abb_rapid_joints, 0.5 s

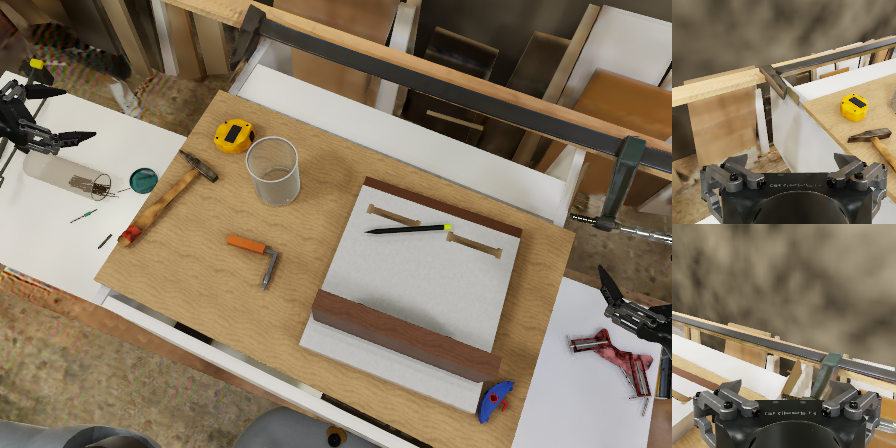R joints -82 4 58 117 87 -31 -10, 535 -276 495, 81 50 -31, 53 -85 1, 102. L joints 147 -18 -133 -80 -45 38 73, 422 596 473, 74 -37 -56, -45 -89 0, 102. Camera 167 18 1161, 34 15 -93, 42 -91 0
T_ROB_R: MoveAbsJ [-82.3,4.2,58.3,117.3,87.3,-31.5,-9.5], vmax, fine, tool0;
T_ROB_R: g_MoveTo 101.8;
T_ROB_L: MoveAbsJ [147.4,-18.2,-133.2,-80.3,-45.3,38.3,73.4], vmax, fine, tool0;
T_ROB_L: g_MoveTo 101.8;

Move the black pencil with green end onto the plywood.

T_ROB_R: MoveAbsJ [-70.4,-11.5,46.6,108.1,86.1,-27.8,-39.3], vmax, fine, tool0;
